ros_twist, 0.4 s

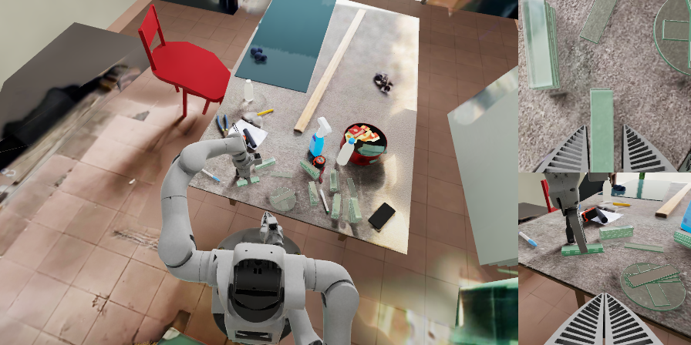R 357 -24 82, 83 17 -53, 21 -98 0, 0. L 570 85 32, 5 -13 -99, -93 -36 1, 43. Camera -161 -2 1323, 52 2 -85, 7 -100 2

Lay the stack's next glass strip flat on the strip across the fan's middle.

right_twist: {linear: {x: 0.000, y: 0.000, z: 0.000}, angular: {x: 0.00, y: 0.00, z: 0.00}}
right_gripper: {position: 0.000}
left_twist: {linear: {x: -0.001, y: -0.001, z: 0.000}, angular: {x: 0.00, y: 0.00, z: 0.00}}
left_gripper: {position: 0.044}
